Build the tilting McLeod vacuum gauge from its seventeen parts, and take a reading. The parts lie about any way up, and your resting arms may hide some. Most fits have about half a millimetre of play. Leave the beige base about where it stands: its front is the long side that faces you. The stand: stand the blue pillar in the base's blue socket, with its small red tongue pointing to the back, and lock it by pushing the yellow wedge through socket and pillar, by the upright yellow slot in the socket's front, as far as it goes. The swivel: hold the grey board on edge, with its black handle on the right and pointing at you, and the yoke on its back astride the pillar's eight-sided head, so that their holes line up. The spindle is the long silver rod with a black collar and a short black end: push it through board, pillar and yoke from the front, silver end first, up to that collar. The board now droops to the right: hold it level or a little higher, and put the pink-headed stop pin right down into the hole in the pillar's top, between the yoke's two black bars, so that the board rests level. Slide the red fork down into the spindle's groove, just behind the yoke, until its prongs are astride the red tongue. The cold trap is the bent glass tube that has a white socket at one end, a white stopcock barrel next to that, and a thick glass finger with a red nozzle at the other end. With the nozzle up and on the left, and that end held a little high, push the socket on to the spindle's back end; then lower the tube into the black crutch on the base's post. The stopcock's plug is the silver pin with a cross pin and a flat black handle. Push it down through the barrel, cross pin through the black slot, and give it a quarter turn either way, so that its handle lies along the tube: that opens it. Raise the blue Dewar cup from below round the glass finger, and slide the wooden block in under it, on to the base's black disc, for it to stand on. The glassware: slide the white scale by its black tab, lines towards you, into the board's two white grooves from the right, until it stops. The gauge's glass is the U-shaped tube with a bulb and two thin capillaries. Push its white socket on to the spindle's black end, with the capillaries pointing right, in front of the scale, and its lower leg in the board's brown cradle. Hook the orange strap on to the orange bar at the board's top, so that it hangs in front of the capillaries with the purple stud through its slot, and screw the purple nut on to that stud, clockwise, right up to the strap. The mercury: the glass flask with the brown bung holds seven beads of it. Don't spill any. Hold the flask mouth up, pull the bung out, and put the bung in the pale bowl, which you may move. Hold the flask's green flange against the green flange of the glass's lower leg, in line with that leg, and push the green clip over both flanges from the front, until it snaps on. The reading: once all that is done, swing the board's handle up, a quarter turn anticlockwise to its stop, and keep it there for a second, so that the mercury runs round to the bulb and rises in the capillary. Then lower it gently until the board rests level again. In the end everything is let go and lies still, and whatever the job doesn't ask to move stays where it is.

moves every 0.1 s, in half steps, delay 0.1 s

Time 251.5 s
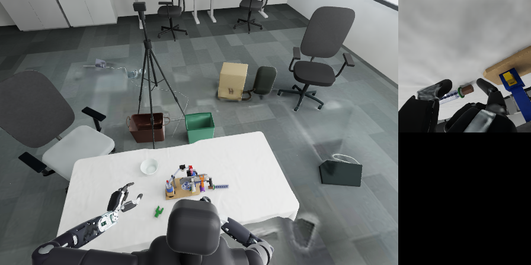C551 R511786347511581558416477549038e577766286 L423737349555539574443452567056e378689270

R560500511455546540500
R562496527459546541500
R568492546461546539500e551458534
R574486561461544541500e537464536
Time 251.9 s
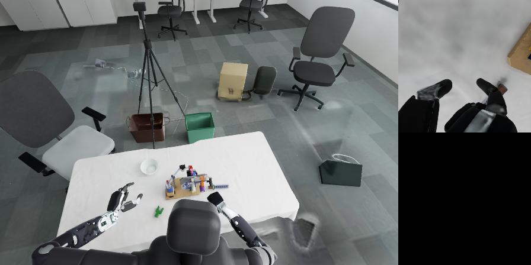C551 R523786350497597525445478581038e579765282 L423737349555539574443452567056e378689270

R574480579465542545500
R574478590466540547500
R563474587469534544500e507472554
R561472585475530539500e509466557
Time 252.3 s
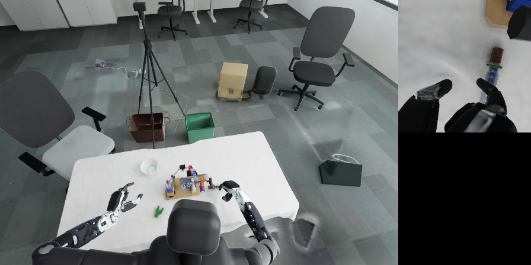C551 R537783365468595502477490597038e583761290 L423737349555539574443452567056e378689270

R549472572482524532500
R540474560487518526500
R518484532494508515500
R507494511
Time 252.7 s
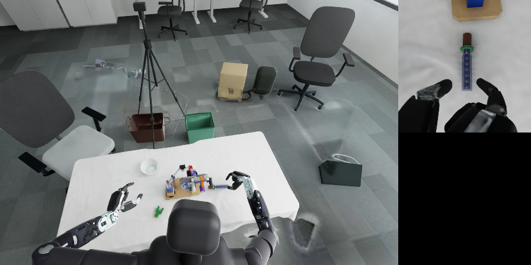C551 R546778378449586497493500600038e583756299 L423737349555539574443452567056e378689270

hold
hold
R492516501
R486532500
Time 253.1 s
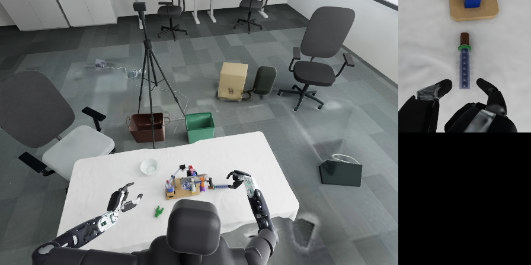C551 R546778379448585497494500600038e583755299 L423737349555539574443452567056e378689270

R480548499
R480554499e503494506
R481546496e509488507
R492536499
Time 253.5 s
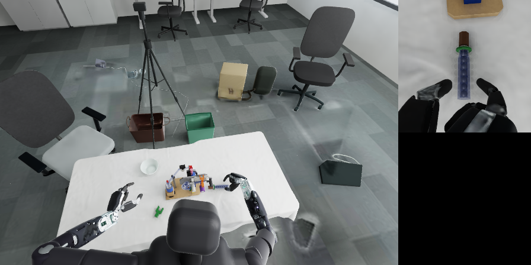C551 R542787378447585497494500600038e581757300 L423737349555539574443452567056e378689270

R490528499
R488522500
R492516499e507490507
R494514499e509486509
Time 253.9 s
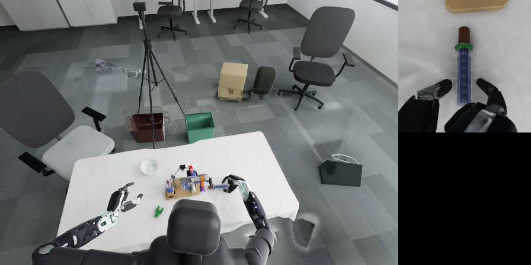C551 R540793378447585497494500600038e581756300 L423737349555539574443452567056e378689270

R502508502500500498460
R500502500500500498460
R500500500500500500482
R500500500500500500482
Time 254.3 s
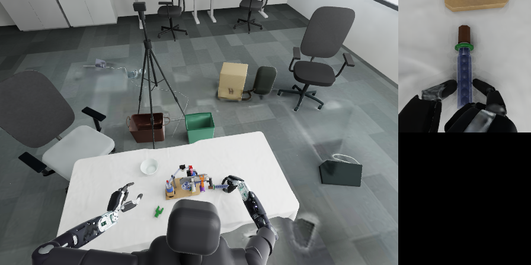C551 R540794378448585497494500600023e582755301 L423737349555539574443452567056e378689270

R500500500500500500482
hold
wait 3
R500482500 L522498499494508501481
R500466500 L544496497488516500481
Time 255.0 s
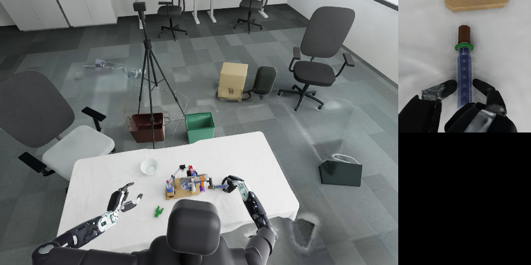C551 R540794378448585496494500600023e582755301 L423737349555540573444453568054e378689270

R493460491504498503490 L568492496484524500491
R485464480507496509490 L580490496480528500500
R475472459512494519490e530496466 L600484496476536499500
R467474446517492524490e530500452 L614482494474542499500e500548532
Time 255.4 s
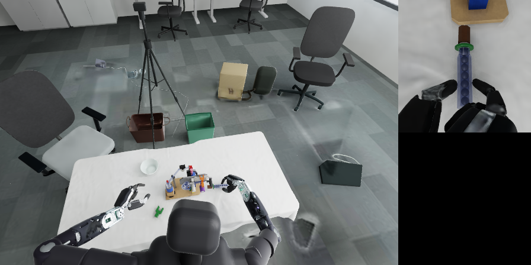C551 R538786375443582499492496600023e585754298 L437737348567550555458464583041e379691273

R456472425518492532490 L622480495473544497500e506562548
R445464416522494544490 L624482493471544498500
R432460410523498556490 L614480494475540497500
R422456409522502566490 L604482495478536499500
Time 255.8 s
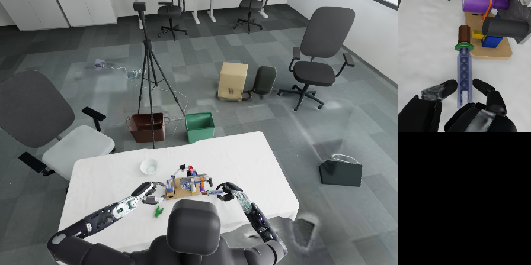C551 R527779361423564508492478597023e588758285 L461734346579558521486484598041e380701284

R420456425517510570490 L584488498482530498500
R422456443513516571490 L570488497486526498500
R423456461509522571490 L538494497492514499500
R424456473505524572490 L514496500
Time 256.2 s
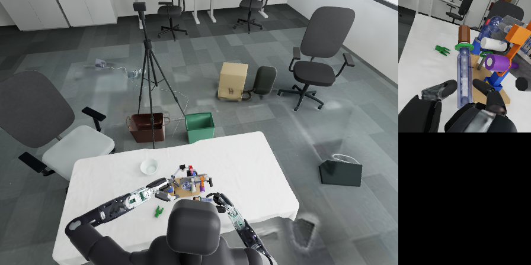C551 R511770347404518522515466593023e578768269 L477732345581559497506497600041e386708296

R432460486500524564490
R439466494497524557490
R449472498496522547490
R456478500495518537490
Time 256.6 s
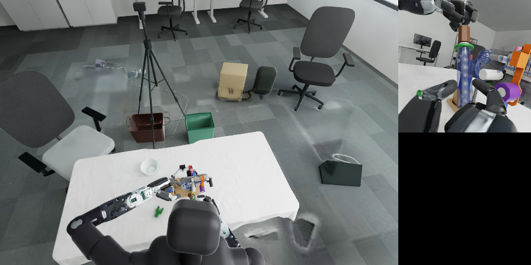C551 R498762345411476539544479587023e559775262 L478731346581559496507497600041e387708297

R468482502496514529490
R476486501497512523490
R488492501500506512490
R494498499
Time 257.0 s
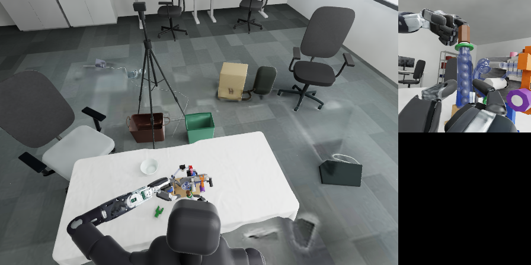C551 R492759345421461548555491583023e548777260 L478732346581559496507497600041e387708297

hold
hold
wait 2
L516512498
L534522496502500502500
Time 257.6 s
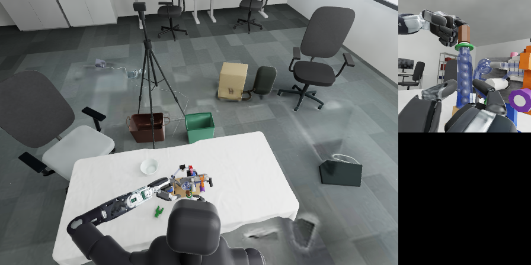C551 R492759345422460548555491583023e547777260 L478732346581559496506498600041e387709297

L540522495
L536520498
L528518499
L524514497
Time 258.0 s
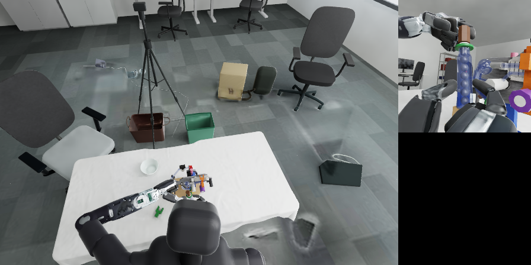C551 R492759345422460548555491583023e547777260 L485737345580560497506497600041e391713301

L516510500
L512508500
L506504501500500502460
L504500500500500500460
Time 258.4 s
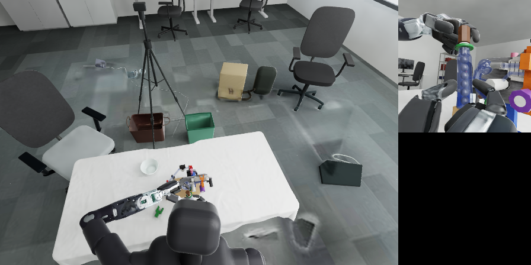C551 R492759345422460548555491583023e547777260 L488739345580560496507497600030e393715303

L500500500502500500485
L500500500502500500485
L500500500500500500485
hold
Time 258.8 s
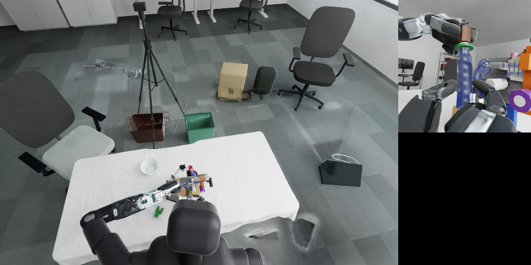C551 R492759345422460548555491583023e547777260 L488739345580560497507497600019e393715304

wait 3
L500494500
L498488500
L498480500
L498476500
L496476500
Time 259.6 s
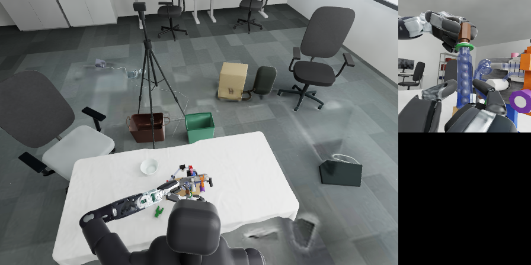C551 R492759345422460548555491583023e547777260 L488737345580560496507497600019e393714304

L496478500
L498484500
L500492500
L498498500
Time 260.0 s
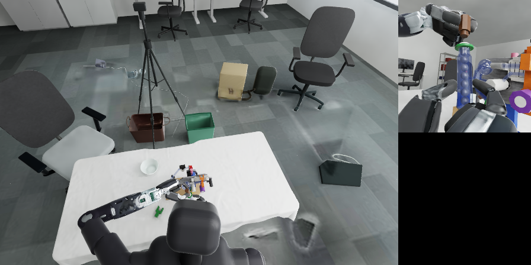C551 R492759345422460548555491583023e547777260 L488734345580560496507497600019e392713303

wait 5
L484500516499492504490
L466502532497484508490
L444508551494474513490
L433510561490470515490
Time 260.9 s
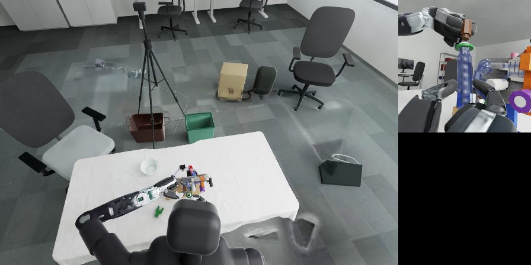C551 R492759345422460548555491583023e547777260 L483734349578563501499499600019e391711302

L418518573490462517490
L409524582490458519490
L404536585487456522490
L406544584487458522490
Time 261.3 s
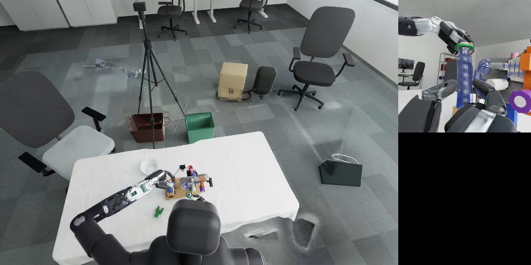C551 R492759345422460548555491583023e547777260 L466738364566573516472505596019e389708300

L409558582488460520490
L415570577488460520490
L420580572488462520490
L426586570490464517490
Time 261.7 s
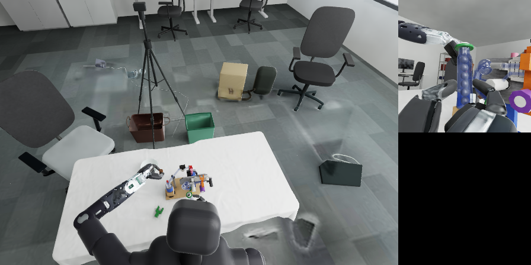C551 R492759345422460548555491583023e547777260 L447750381548584526444506583019e391710303

L430592567490466517490
L433594563488468518490
L440588556490472515490
L450582551492474513490
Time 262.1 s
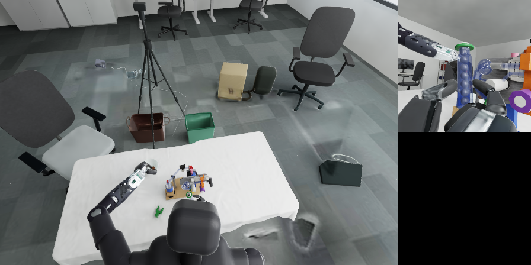C551 R492759345422460548555491583023e547777260 L431768395530590530425503566019e400717310

L461570543493480509490
L470560534495484507490
L477544527495488507490
L484536520497490506490
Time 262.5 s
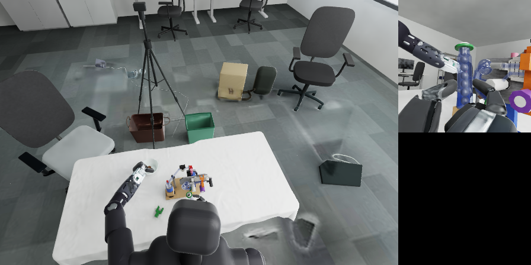C551 R492759345422460548555491583023e547777260 L422782403520593529416501554019e411722317

L496516513499496504490
L502506502
hold
hold
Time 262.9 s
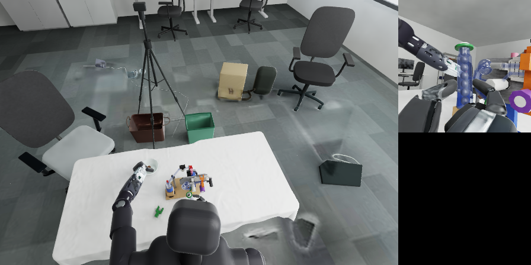C551 R492759345422460548555491583023e547777260 L421785405518594529414500552019e418724320

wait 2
R500514498496502486490 L500502500500500502524
R500528496495504474490 L500502500500500500524
R508540501498506464490 L498486496500500500518
R515546506499508456490 L497470494500500500506
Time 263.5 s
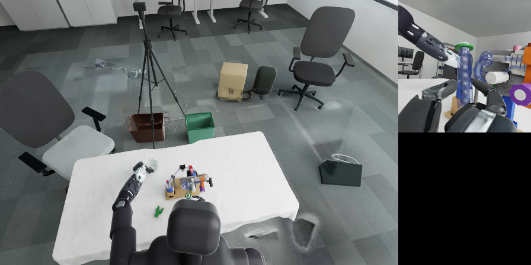C551 R492763345418472550555485582023e550776259 L421784405517594529415500552030e416723319

R530554514501512447490 L491452489
R539556519503514443490 L492442485504500500500
R546548531503512447490 L492442469514506498500
R547538536506510453490 L496448452522512495500
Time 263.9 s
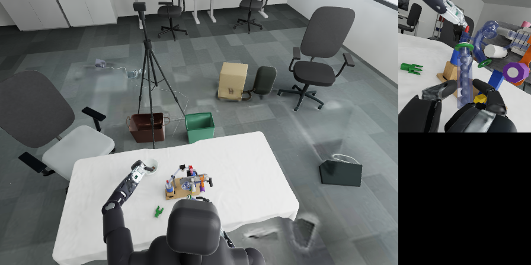C551 R498774348418504557552464577023e557775260 L421775402518593531415498553031e407720314

R538524544507502463490 L493450428530516494500
R528514547507496473490 L496444418535518494500
R515500553510488483490 L494438404541522493500
R503492554511480489490 L497432398545524492500
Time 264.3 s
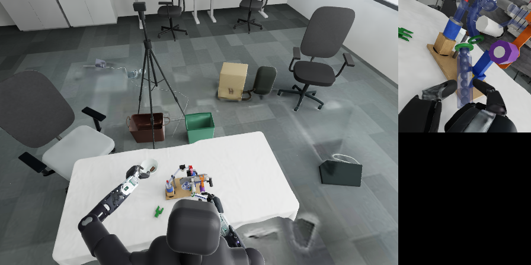C551 R505780357421521558542449575023e563774268 L422763388527582550423488562031e390716298

R498486547509482493490 L497434392546524494500
R499486538507486493490 L499434391546524494500
R499492520504494498490 L497436396544524495500
R499494508 L496438402542524495500
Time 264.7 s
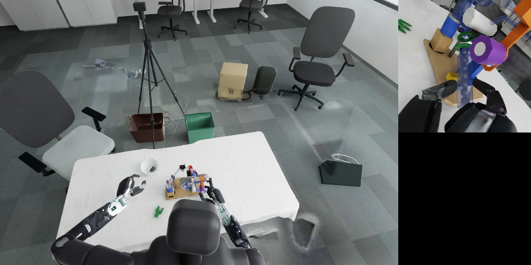C551 R505778365416523550530443576023e565773278 L423748366543559569434468568031e379706278

L497448414536520496500
L499456426530516498500
L499476460516508500500
L497494488e500496488
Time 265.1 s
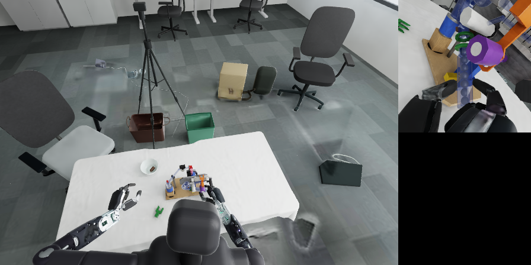C551 R505778366416522550530443576023e565773279 L423737350554539574442453567031e378693268

Le499508492
hold
hold
hold
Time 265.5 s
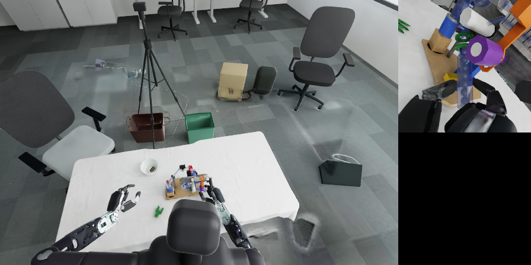C551 R505778366416522550530443576023e565773279 L423737350554539575442452567031e378693267

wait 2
R498498500
R494496501500498500490
R492492499
R490492497
R492496497
R492496497
